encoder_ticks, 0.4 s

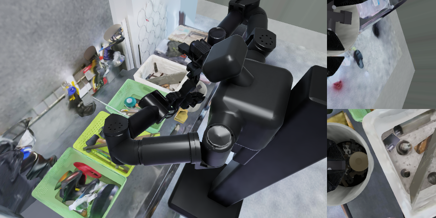R joints -107 -78 111 -159 -171 -16 -84, 225 -196 168, 1 -2 -100, -43 -90 2, 14. L joints 89 149 62 -124 52 1 -20, 150 -154 152, -44 -77 -46, -83 55 -11, 9. Camera 28 504 998, 26 -48 -83, -88 -48 0
836,1160,3313,236,102,1861,1093,14,3066,3739,2749,633,2634,2058,1818,9

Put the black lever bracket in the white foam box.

958,1147,3038,272,7,1993,1023,0,3066,3739,2749,632,2634,2058,1818,0
